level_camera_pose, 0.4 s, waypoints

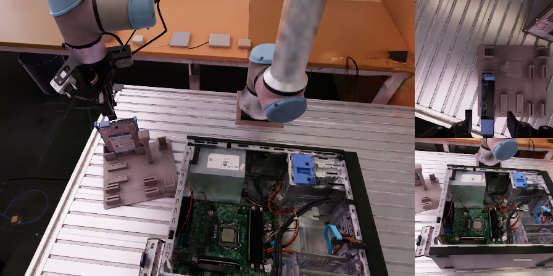R -258 551 529, 1 100 0, 23 0 -97, 50. Camera 756, 0 79 62, 100 0 0
R435638382501600500523500403050

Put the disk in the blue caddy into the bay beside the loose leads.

R436651382500600500523500403050
